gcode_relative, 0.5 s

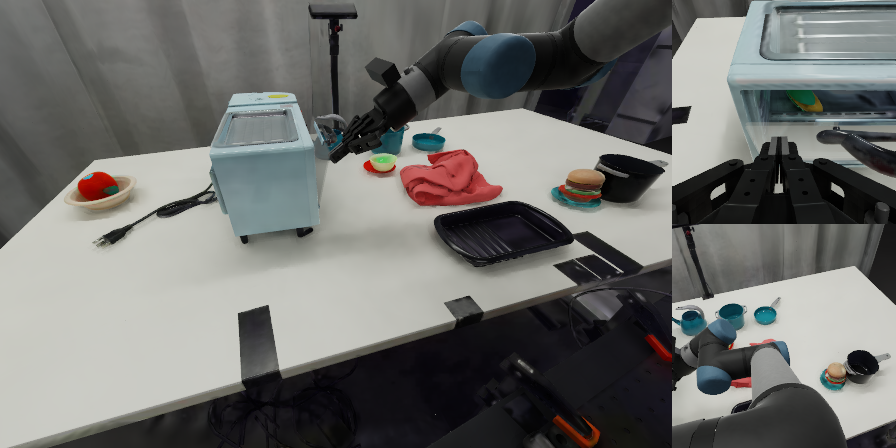R 616 187 167, 17 80 -58, 98 -21 0, 1. Camera 149 391 379, 74 -31 -60, -40 -91 -3

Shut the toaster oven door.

G91 G1 X1.7 Y7.2 Z1.5 A0.0 B0.0 C0.0 S0.3
